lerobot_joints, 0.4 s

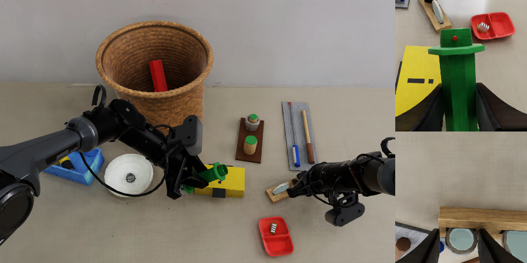R joints -2 114 -51 58 19 93, 395 -273 30, 45 23 -86, -46 89 0, 33. L joints -25 120 -86 -53 57 96, 347 -30 118, -9 -71 -70, -99 2 11, 26. Camera -15 -27 723, 63 1 -78, 2 -100 0
{"right_j1.pos": -2.2, "right_j2.pos": 113.6, "right_j3.pos": -51.1, "right_j4.pos": 58.1, "right_j5.pos": 19.2, "right_j6.pos": 93.2, "right_grip.pos": 33, "left_j1.pos": -25.4, "left_j2.pos": 120.1, "left_j3.pos": -86.2, "left_j4.pos": -52.8, "left_j5.pos": 57.3, "left_j6.pos": 95.5, "left_grip.pos": 26}

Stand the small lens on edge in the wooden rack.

{"right_j1.pos": -2.5, "right_j2.pos": 112.5, "right_j3.pos": -51.0, "right_j4.pos": 56.5, "right_j5.pos": 19.7, "right_j6.pos": 94.7, "right_grip.pos": 42, "left_j1.pos": -25.4, "left_j2.pos": 120.1, "left_j3.pos": -86.2, "left_j4.pos": -52.8, "left_j5.pos": 57.3, "left_j6.pos": 95.5, "left_grip.pos": 0}
